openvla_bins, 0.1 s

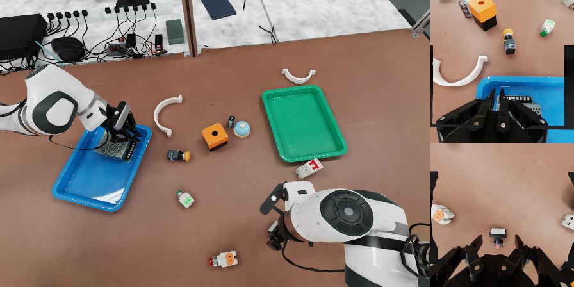R 199 258 619, 1 41 91, 66 -69 30, 83. L -304 -25 775, 42 47 78, -23 88 -41, 15. Camera 723, -1 -42 -91

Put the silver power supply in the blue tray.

127 130 133 128 129 129 237 128 127 127 128 128 128 42
